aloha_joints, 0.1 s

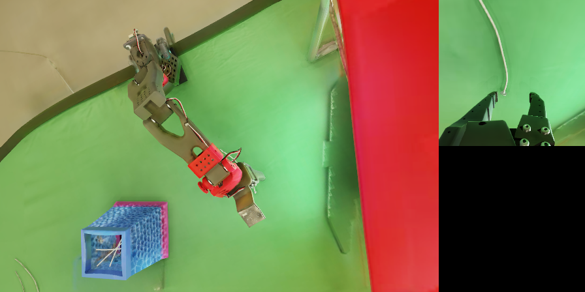R joints -17 45 -27 59 83, 287 97 34, 27 9 -96, -14 99 5, 35. Camera 252 202 687, -9 -21 -97, 39 89 -23
[-0.302, 0.794, -0.480, 1.027, 1.449, 0.30]

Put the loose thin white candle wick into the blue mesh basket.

[-0.299, 0.784, -0.428, 0.972, 1.451, 0.29]
